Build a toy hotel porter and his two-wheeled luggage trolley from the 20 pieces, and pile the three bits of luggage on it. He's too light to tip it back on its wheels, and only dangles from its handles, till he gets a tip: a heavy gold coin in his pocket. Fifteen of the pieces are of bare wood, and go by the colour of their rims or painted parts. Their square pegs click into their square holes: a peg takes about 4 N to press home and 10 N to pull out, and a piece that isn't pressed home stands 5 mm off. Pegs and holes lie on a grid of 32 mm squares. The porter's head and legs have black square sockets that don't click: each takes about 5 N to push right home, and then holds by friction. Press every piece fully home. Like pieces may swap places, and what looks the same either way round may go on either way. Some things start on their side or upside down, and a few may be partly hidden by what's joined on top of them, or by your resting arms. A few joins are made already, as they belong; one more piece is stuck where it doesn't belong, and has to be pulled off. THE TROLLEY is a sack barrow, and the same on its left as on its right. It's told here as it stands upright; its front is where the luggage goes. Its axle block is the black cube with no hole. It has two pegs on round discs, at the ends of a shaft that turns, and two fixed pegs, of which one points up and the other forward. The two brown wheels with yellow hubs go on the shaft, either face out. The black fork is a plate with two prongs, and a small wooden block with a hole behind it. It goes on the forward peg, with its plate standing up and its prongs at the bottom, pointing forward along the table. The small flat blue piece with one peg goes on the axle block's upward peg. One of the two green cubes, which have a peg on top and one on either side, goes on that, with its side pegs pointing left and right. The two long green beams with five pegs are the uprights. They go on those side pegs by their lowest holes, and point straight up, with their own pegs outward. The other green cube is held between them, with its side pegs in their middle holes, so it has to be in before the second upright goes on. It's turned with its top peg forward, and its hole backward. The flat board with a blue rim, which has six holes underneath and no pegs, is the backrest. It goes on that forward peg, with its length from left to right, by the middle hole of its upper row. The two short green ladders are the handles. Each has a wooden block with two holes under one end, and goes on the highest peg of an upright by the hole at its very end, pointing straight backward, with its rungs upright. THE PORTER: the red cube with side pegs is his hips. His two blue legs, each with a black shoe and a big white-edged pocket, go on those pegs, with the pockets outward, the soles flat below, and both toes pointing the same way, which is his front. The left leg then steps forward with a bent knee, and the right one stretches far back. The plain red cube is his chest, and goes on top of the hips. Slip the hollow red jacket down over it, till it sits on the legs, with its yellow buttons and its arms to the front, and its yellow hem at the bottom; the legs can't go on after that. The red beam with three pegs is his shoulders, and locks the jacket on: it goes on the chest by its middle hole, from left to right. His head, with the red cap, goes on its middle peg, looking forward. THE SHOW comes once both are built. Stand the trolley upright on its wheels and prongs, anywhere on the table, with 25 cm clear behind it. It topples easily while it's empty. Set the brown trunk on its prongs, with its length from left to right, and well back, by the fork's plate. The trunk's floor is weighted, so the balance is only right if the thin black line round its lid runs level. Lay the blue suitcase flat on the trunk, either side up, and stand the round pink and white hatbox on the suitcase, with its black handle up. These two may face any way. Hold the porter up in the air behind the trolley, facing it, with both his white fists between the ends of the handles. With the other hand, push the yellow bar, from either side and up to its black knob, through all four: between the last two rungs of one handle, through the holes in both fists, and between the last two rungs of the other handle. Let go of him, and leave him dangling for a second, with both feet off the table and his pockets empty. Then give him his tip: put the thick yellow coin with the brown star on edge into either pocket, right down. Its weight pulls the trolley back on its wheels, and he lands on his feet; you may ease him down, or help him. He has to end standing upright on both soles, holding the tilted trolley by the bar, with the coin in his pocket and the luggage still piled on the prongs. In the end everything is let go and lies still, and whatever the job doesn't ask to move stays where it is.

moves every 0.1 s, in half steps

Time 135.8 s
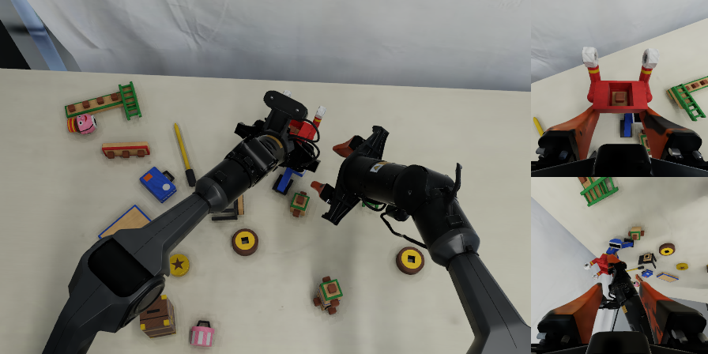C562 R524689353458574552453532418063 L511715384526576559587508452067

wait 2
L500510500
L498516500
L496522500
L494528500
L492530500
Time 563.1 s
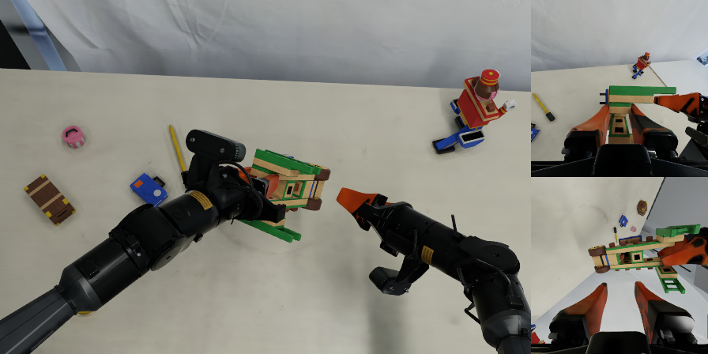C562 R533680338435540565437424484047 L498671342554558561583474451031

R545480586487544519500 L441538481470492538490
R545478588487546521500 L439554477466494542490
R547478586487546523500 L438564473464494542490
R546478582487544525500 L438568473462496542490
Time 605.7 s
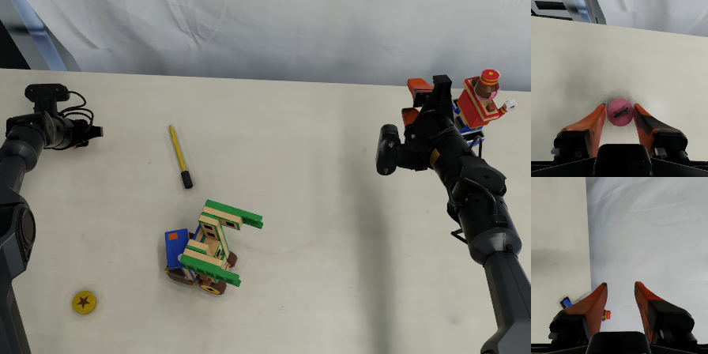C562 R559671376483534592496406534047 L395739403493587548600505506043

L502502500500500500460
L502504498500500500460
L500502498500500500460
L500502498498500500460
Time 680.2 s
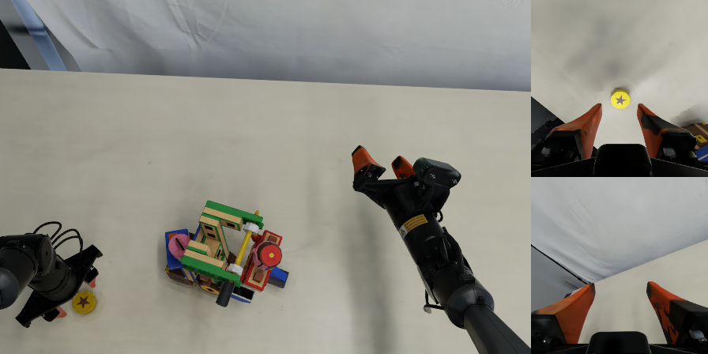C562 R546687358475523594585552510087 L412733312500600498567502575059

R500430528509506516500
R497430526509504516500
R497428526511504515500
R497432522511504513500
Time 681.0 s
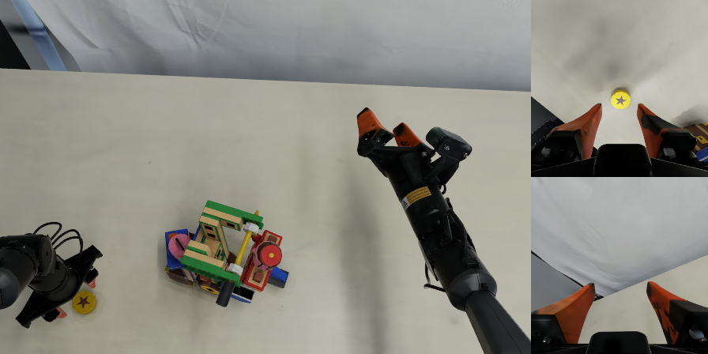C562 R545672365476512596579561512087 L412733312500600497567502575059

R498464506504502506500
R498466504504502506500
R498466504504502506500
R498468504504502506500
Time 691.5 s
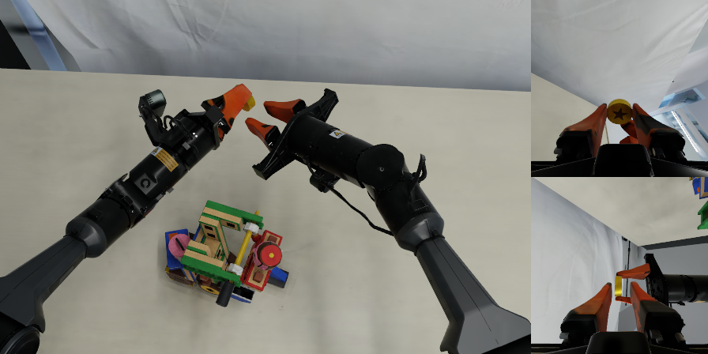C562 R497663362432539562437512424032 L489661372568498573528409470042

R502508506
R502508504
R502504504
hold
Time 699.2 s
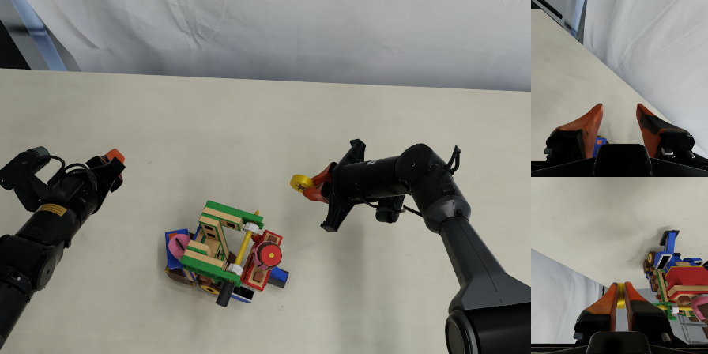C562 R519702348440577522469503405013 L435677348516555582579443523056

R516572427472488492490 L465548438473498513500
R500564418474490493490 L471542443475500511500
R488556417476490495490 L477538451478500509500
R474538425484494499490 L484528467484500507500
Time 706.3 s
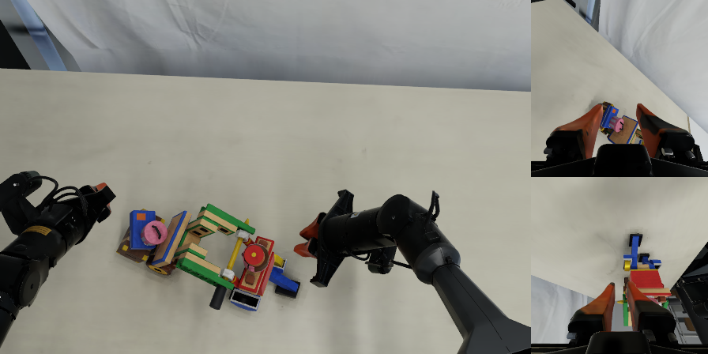C562 R515708328446582516471500404022 L430684338513568573582452531056

R543478522
R533486514
R527494513
R523498511
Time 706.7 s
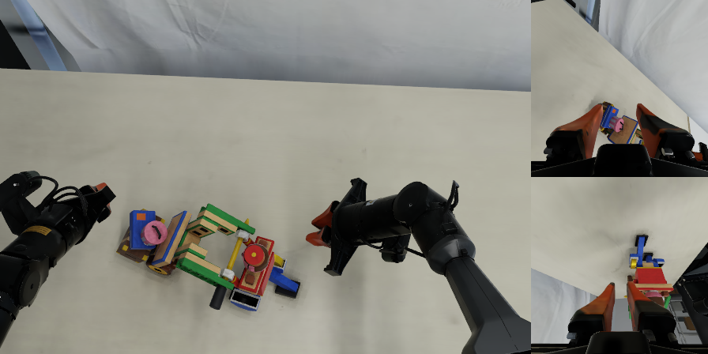C562 R520705332445582517472500404022 L430684338513568573582452531056

R521500513
R521500511
R521500511
R521500511
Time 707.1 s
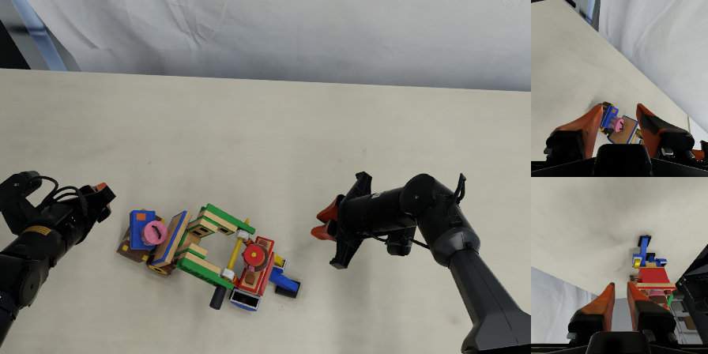C562 R522704334445582517472500404022 L430684338513568573582452531056

R521500509
R514502505
R512504501
R508504500
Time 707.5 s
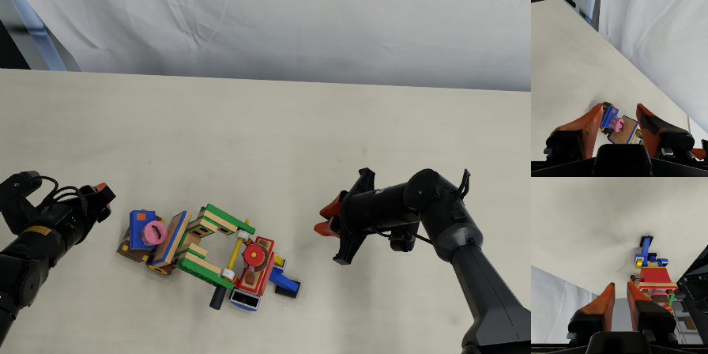C562 R523703335445582516472500404022 L430684338513568573582452531056

R508506500
R508506500
R508506498
R508504498
R504502498
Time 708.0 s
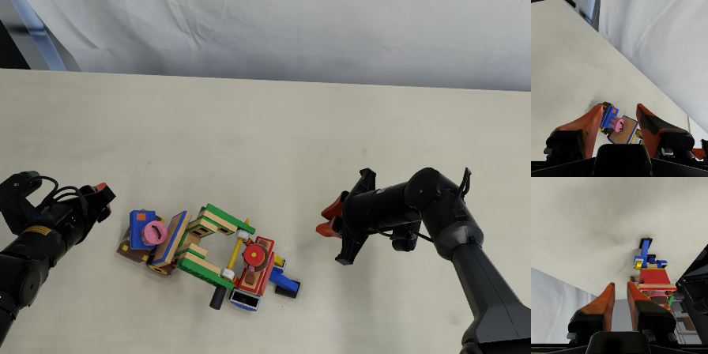C562 R524704335446583515473500404022 L430684338513568573582452531056

hold
hold
hold
hold
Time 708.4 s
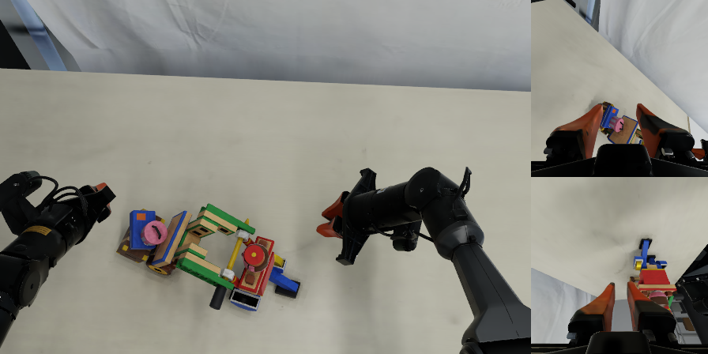C562 R524704335446583515473499404022 L430684338513568573582452531056

hold
hold
hold
hold
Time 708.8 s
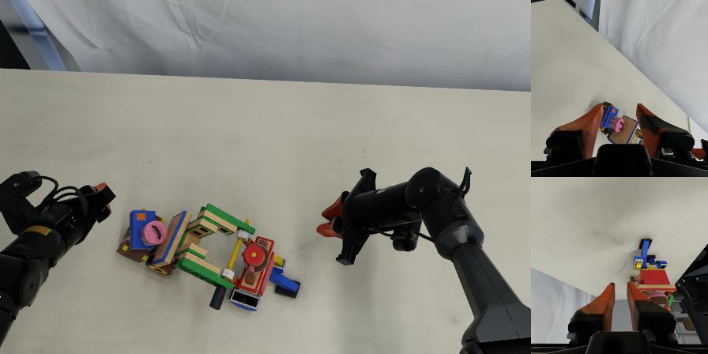C562 R524704335446583515473499404022 L430684338513568573582452531056

hold
hold
hold
hold
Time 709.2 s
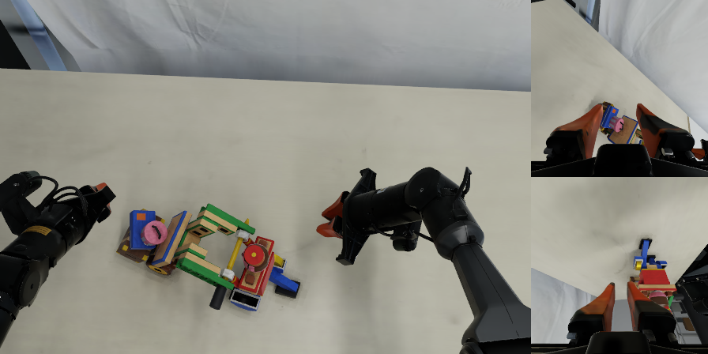C562 R524704335446583515473499404022 L430684338513568573582452531056

done
